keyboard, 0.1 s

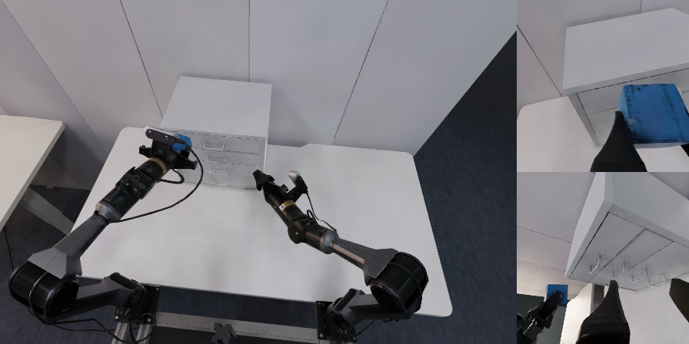R 31 739 468, -47 24 85, 45 89 0, 59. L -221 669 532, 20 46 86, 96 9 -27, 49. Camera 1034, 2 83 56, 100 -2 0

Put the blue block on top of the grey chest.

R> a7 r1 w3 k1 j1 x1 L> r10 w12 q1 x43
